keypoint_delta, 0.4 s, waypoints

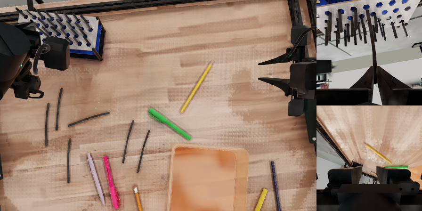R 245 582 147, -77 61 16, 8 34 -94, 30. L -257 500 221, 5 61 79, -97 -15 17, 3. Camera 699, 0 99 12, 100 0 0

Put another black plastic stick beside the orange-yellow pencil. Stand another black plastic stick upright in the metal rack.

R500499501500501500500501500 L500525500505501500496499501
